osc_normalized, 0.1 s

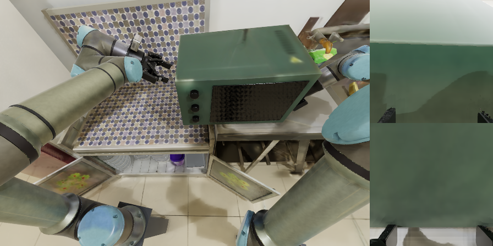R 622 -291 176, -11 66 -75, 99 16 0, 88. L 555 199 369, 12 -84 -53, -99 -15 1, 88. Camera 71 1 752, 54 19 -82, 19 -98 -9

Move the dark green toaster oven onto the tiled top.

[-0.003, 0.004, -0.001, 0.007, 0.001, -0.008, -1.00, 0.000, 0.000, 0.000, 0.000, 0.000, 0.000, -1.00]
